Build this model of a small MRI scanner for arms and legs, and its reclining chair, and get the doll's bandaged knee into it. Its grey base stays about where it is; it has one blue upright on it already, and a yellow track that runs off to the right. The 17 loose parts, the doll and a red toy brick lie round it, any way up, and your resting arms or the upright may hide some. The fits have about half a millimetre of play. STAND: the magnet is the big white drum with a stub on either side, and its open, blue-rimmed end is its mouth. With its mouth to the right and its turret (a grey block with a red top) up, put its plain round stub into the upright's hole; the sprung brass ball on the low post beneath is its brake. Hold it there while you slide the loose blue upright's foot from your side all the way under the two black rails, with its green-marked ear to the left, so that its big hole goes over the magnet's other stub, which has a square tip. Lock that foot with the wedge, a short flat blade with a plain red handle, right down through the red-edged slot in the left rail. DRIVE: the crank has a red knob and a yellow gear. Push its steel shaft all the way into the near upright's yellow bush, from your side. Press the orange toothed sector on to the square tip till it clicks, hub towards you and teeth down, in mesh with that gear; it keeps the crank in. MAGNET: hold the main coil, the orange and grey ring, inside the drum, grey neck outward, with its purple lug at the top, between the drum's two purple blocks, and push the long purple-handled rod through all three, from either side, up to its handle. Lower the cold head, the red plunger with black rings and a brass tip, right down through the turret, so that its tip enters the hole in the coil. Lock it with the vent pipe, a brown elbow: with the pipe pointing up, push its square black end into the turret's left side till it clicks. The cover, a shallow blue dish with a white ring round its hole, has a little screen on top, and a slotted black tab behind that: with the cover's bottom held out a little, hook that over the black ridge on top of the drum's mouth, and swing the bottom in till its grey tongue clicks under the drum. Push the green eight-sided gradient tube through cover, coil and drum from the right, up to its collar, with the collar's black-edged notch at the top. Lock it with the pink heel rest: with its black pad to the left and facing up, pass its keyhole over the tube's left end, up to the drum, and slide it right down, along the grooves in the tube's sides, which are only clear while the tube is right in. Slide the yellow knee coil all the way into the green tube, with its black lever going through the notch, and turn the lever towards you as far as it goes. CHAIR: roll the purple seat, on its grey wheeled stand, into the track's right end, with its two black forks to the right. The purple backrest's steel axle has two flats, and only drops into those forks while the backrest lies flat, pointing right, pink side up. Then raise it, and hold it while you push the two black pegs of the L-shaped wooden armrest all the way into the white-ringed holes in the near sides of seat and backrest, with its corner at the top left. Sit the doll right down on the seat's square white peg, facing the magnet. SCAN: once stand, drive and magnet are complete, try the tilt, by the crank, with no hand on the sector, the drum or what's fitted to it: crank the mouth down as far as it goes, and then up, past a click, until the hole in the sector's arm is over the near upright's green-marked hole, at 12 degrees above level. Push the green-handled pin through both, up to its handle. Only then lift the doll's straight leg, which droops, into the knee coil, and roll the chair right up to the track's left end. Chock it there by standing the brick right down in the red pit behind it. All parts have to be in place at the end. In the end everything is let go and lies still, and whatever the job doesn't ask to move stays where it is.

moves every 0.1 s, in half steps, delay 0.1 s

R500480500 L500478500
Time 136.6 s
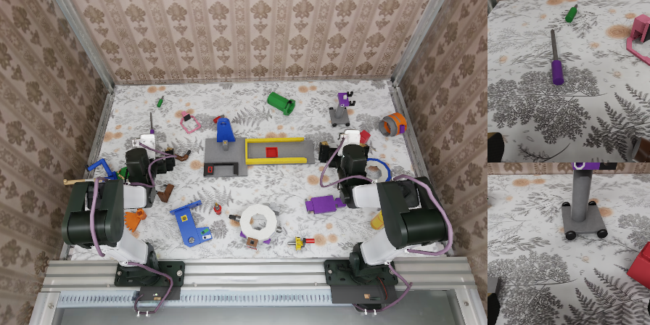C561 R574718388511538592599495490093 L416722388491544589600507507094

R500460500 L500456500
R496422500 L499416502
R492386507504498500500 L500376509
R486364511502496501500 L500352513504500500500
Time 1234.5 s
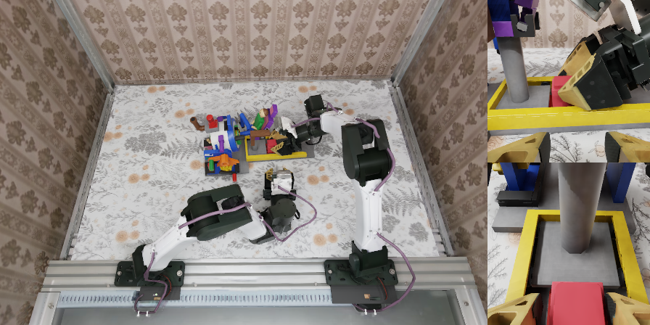C561 R516729394412548496494497600039 L520721366502504600600497498035

R528472507
R526470506
R524470505
R522470504
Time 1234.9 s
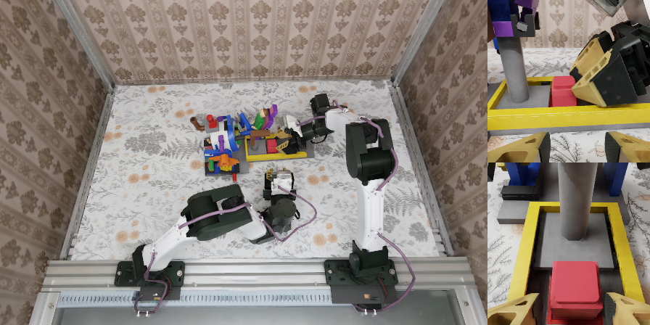C561 R520728395412548496494497600039 L520721366502504600600497498035

R521470503
R520470505
R520468505
R515470505
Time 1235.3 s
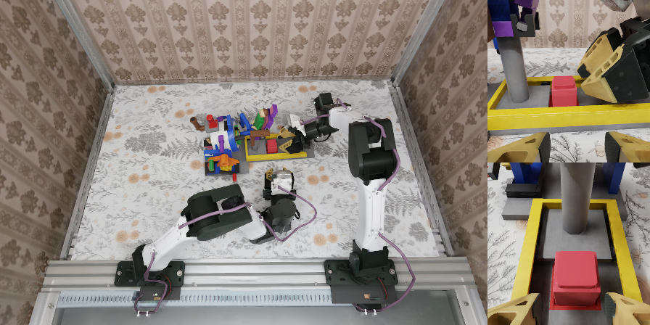C561 R523726395412548496494497600039 L520721366502504600600497498035

R511474505
R507478503
R505478504
R505478504
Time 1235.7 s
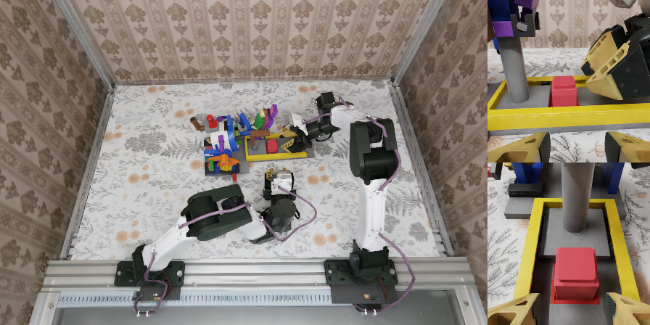C561 R524726395412548496493497600039 L520721366502504600600497498035

R506478505
R505480504
R505486503
R502490501
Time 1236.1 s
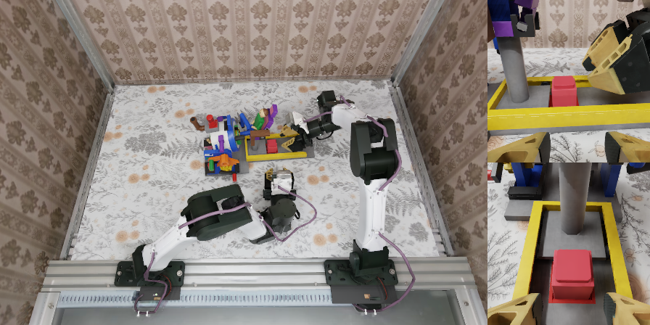C561 R525724395412548496493497600039 L520721366502504600600497498035

R500492500
R499492502
R499492502
R499494502
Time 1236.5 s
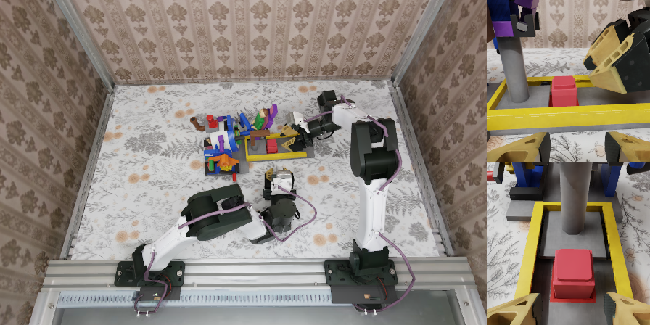C561 R525724395412548496493497600039 L520721366502504600600497498035

R499494502
R499494502
R499494502
R499494502
R499494502
R499494502
R499494502
R499494502
R499496502
R500496500
R500496500
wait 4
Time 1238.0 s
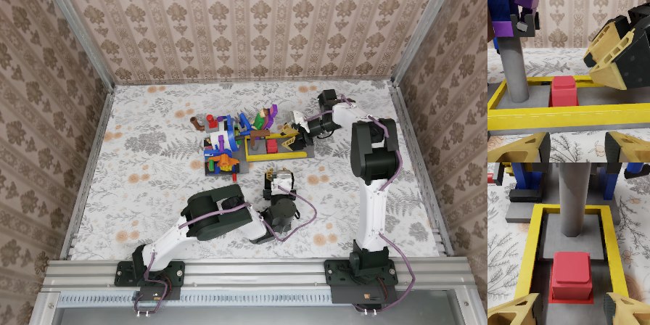C561 R525723395412548496493496600039 L520721366502504600600497498035

hold
R521486492500502496494
R542470487501504489494
R564480473499502484495
R573500464496502480500
R567528457491500478500
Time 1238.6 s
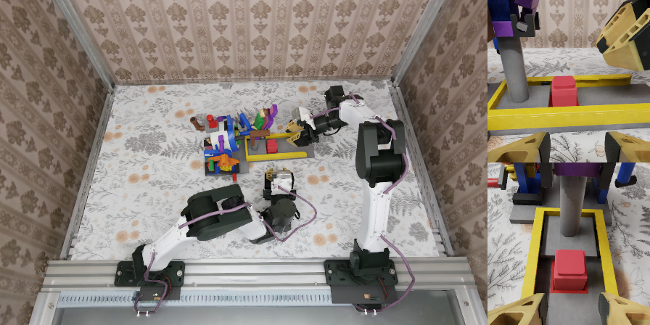C561 R532716395413549500496492600032 L520721366502504600600497498035

R556544451488498479500
R542552454487496481500
R532550460488494483500
R525546465490496484500
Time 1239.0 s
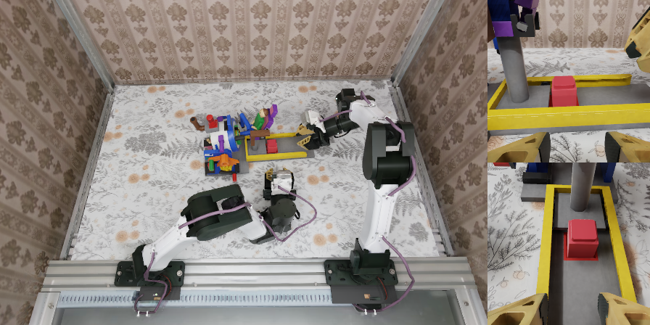C561 R538719392416554500495493600032 L520721366502504600600497498035

R522544468491496487500
R522546468488498488500
R522542473490498489500
R524542474490498489500
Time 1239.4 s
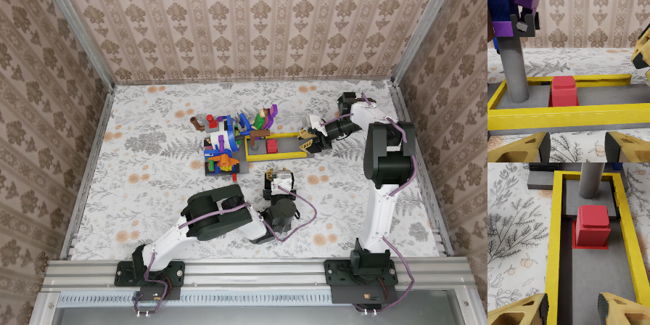C561 R540721390417556498494494600032 L520721366502504600600497498035

R522542473490498489500
R518540475490498489500
R514536476489498490500
R510532478491498491500
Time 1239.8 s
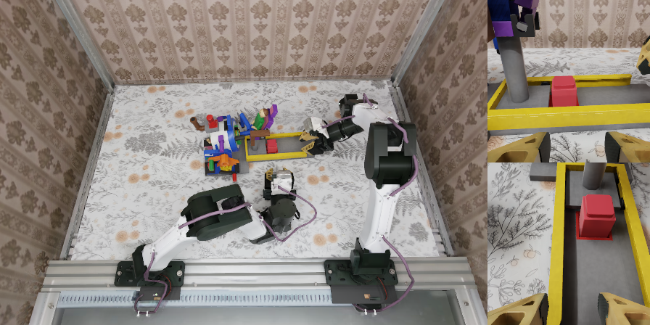C561 R541723389418557498494494600032 L520721366502504600600497498035

R510532478490498493500
R510532478488500492500
R510532478488500492500
R510528483490500493500
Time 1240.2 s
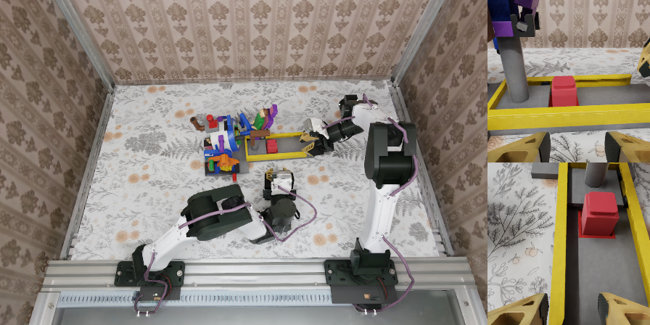C561 R541724388419558498493495600032 L520721366502504600600497498035

R508520488494500495500
R503514493495500497500
R501510494
R500506496
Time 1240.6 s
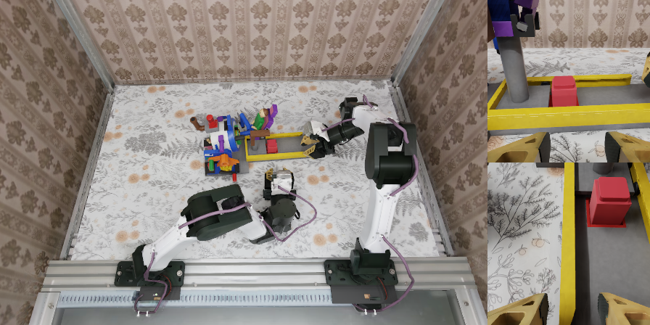C561 R543726387420560497493497600032 L520721366502504600600497498035

R499506497
R499506497
R498506499
R498506499
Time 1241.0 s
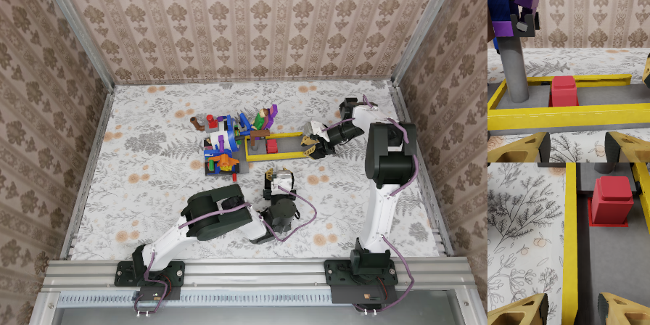C561 R543726387420560496493497600032 L520721366502504600600497498035

R498506499
R498504499
hold
hold
hold
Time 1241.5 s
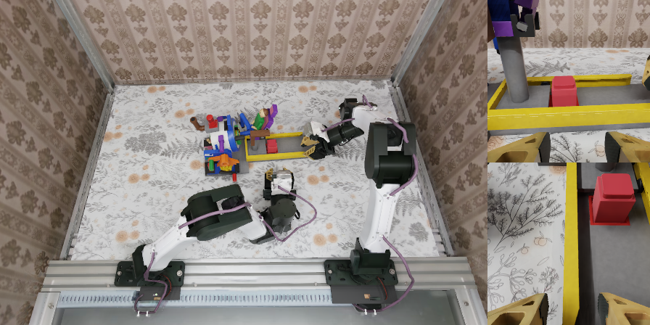C561 R543727387420560496493498600032 L520721366502504600600497498035

hold
R489504499
R479510499
R472516498
R467520504
R472512509
R474512512506502501500
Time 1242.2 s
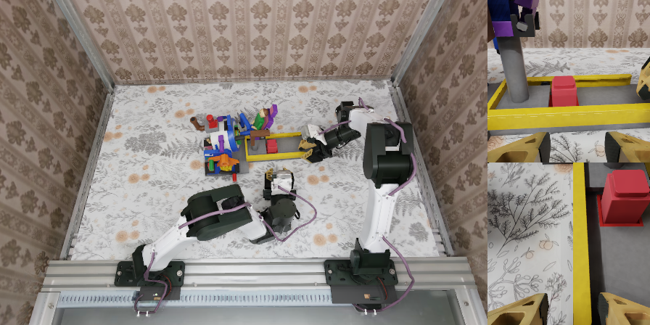C561 R540729385420560494493501600032 L520721366502504600600497498035

R476512513506502501500
R476512513506502501500
R479506512506502501500
R481506513506502501500
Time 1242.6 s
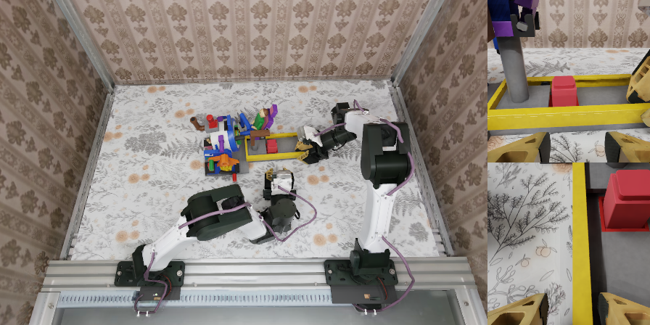C561 R538731385421560494493501600032 L520721366502504600600497498035

R481508513
R479508512506500501500
R477510511
R482508509
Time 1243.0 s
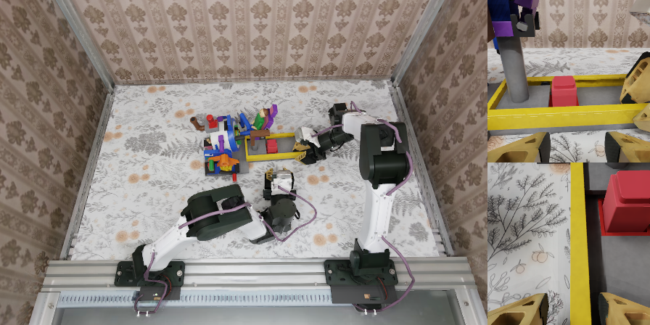C561 R536732385421560494493500600032 L520721366502504600600497498035

R487504509
R490502511
R490500511
R491500509
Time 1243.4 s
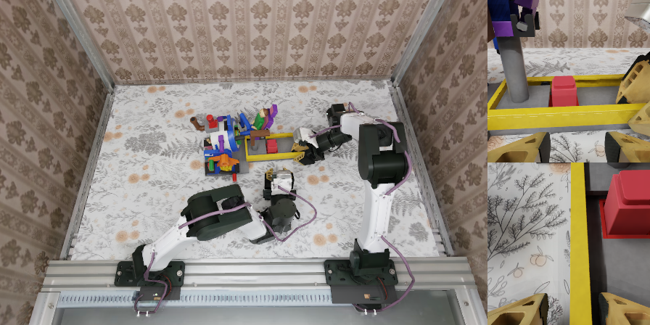C561 R535733385421561495493500600032 L520721366502504600600497498035

R492500507
R495500506
R498498504
hold
